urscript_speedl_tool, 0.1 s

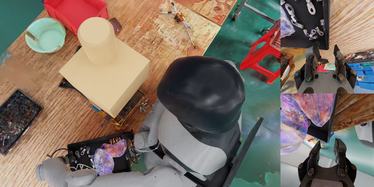R -57 1247 -49, -36 86 -37, 86 46 23, 44. L -427 1238 -49, -2 98 20, -97 3 -24, 42. Camera 1350, 0 97 26, 100 0 0

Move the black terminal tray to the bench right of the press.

speedl(in_tool([0.001, 0.005, 0.022, 0.03, 0.07, 0.02]), a=5) # right
rq_move(165) # right
speedl(in_tool([0.004, -0.013, 0.009, 0.14, -0.12, -0.02]), a=5) # left
rq_move(168) # left
